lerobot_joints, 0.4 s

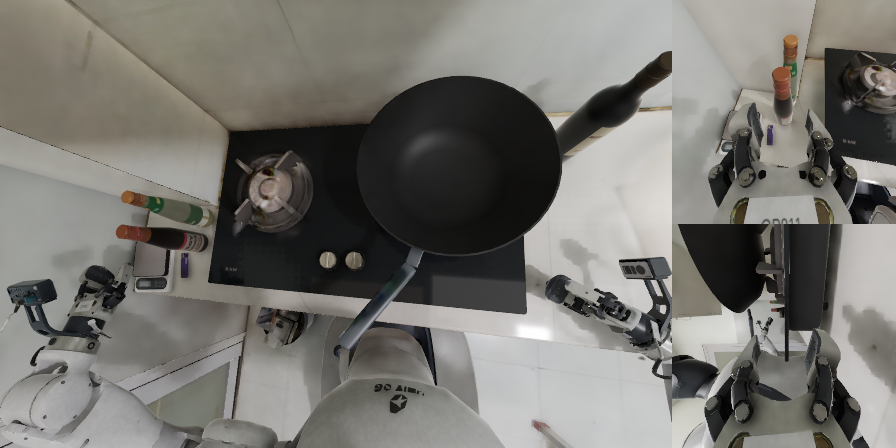R joints -148 -39 133 -110 61 -10 67, 290 -303 107, 51 86 0, 0 0 -100, 62. L joints 125 -54 -171 -116 12 -21 -69, 285 611 267, 91 13 -40, 14 -99 0, 62. Camera 302 -1 733, 17 24 -96, 4 -97 -23
{"right_j1.pos": -148.3, "right_j2.pos": -38.6, "right_j3.pos": 133.0, "right_j4.pos": -110.4, "right_j5.pos": 61.1, "right_j6.pos": -10.5, "right_j7.pos": 66.7, "right_grip.pos": 49, "left_j1.pos": 125.5, "left_j2.pos": -53.9, "left_j3.pos": -170.8, "left_j4.pos": -116.5, "left_j5.pos": 12.2, "left_j6.pos": -20.6, "left_j7.pos": -69.5, "left_grip.pos": 49}

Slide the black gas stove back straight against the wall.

{"done": true}
